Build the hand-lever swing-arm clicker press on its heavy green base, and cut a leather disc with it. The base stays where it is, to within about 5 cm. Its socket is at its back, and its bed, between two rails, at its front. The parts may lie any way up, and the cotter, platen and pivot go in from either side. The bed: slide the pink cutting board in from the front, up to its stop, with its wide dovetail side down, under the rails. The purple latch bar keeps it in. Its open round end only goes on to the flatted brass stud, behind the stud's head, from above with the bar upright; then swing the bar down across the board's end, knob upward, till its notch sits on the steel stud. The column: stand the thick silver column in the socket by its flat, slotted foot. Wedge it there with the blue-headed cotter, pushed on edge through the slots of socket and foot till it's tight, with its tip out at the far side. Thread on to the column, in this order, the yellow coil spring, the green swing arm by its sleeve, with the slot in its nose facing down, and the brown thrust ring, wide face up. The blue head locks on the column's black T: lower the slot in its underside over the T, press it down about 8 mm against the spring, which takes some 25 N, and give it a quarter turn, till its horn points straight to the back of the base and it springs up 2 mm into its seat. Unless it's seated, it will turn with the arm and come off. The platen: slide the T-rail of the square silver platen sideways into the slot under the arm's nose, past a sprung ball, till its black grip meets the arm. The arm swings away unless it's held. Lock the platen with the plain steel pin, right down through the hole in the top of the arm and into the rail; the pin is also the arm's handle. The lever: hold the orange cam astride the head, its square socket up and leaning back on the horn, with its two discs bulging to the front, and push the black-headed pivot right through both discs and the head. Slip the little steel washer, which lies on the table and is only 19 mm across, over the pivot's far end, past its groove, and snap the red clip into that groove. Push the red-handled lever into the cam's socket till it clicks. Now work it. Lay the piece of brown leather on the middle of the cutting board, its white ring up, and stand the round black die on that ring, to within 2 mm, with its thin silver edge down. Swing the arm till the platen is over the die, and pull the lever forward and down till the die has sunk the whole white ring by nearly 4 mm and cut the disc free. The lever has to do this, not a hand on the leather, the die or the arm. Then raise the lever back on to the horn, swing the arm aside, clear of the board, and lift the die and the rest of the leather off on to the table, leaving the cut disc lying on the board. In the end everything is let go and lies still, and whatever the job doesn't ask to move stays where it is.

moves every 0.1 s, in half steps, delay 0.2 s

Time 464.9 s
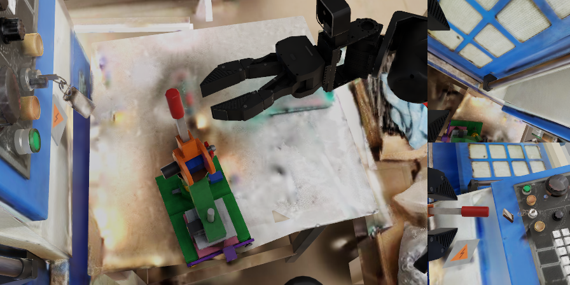C568 R500684339408506462464522591037e620632330 L448629233468584544581500559108e483596131

R512548503506502494487
R514562500510500492488
R519574500510500492491
R511546502506500494500
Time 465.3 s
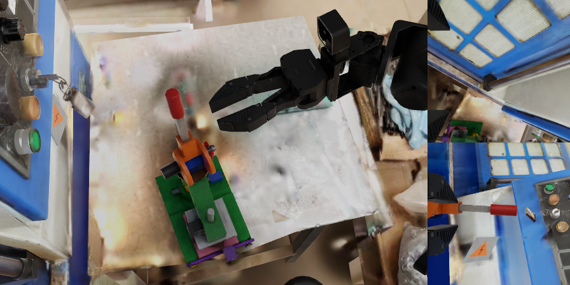C568 R503696338408513462465519592027e621637330 L448629233468584544581500559108e483596131

R511546502506500494487
R514558500510500492488
R519574500510502492491
R512546500506500494500
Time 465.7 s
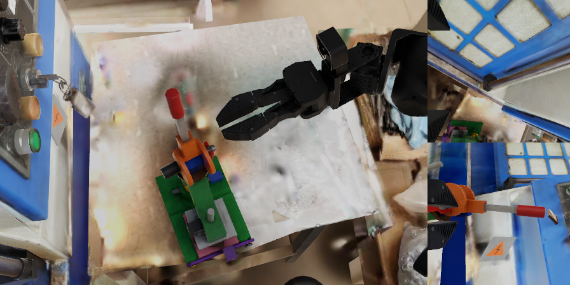C568 R506708338409519462465515592015e623644329 L448629233468584544581500559108e483596131

R511544502506500494494
R513558501510500495495
R518572502510500492500
R511544502506500494500
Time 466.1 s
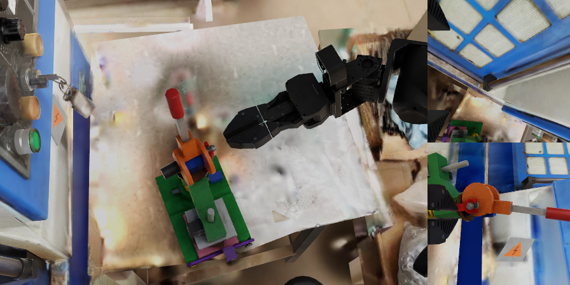C568 R509719337411526463464510593006e624651328 L448629233468584544581500559108e483596131

R506542501506502494500
R507560500510500492500
R509564496509500494500
R502556497508500495500
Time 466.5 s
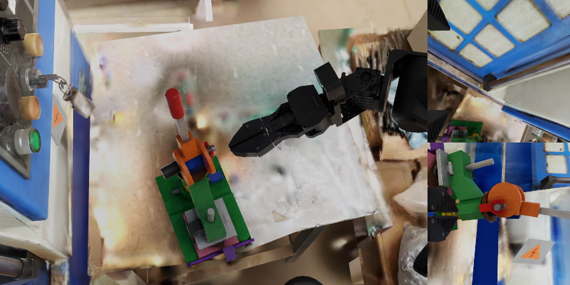C568 R511731336413533464464507593005e626659325 L448629233468584544581500559108e483596131

R499554494507500493500
R498546492506500494500
R500526496
R500524496500502496500
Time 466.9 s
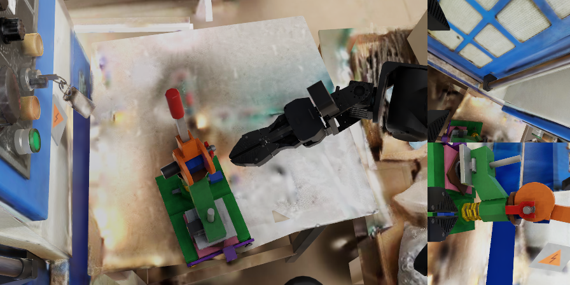C568 R511740336414538466464502593005e626666323 L448629233468584544581500559108e483596131

R500528493503500495500
R499528487
R498524492
R500520496502500497500
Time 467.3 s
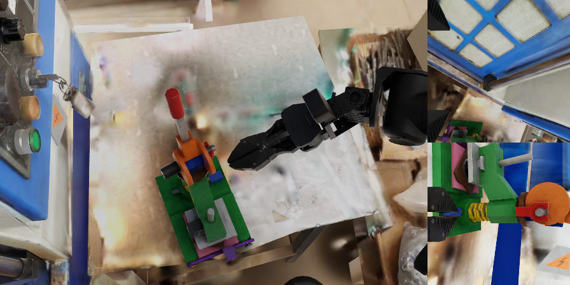C568 R510744335414540467464501593005e626669322 L448629233468584544581500559108e483596131

R501520494
R500518493
R501520491499500497500
R501518494
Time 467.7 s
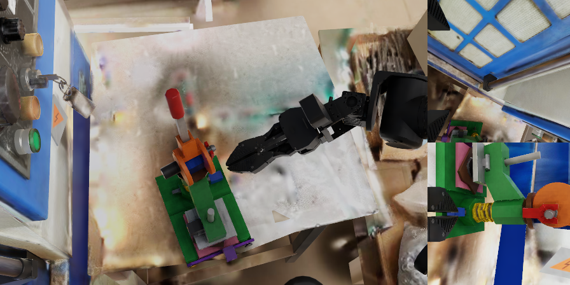C568 R509747335415541467464500593005e625671321 L448629233468584544581500559108e483596131

R502512497
R503508495
R503508495
R503508495
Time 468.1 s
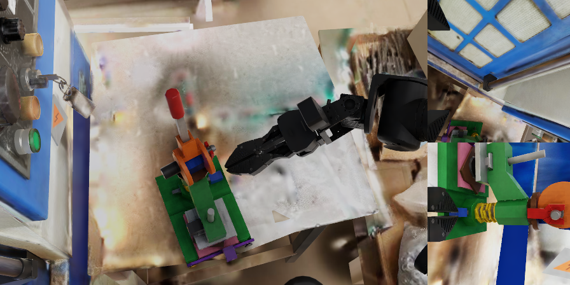C568 R509748335415541467464500593005e625672320 L448629233468584544581500559108e483596131

R503508495
R503508495
R504508493
R502504497
R503502499
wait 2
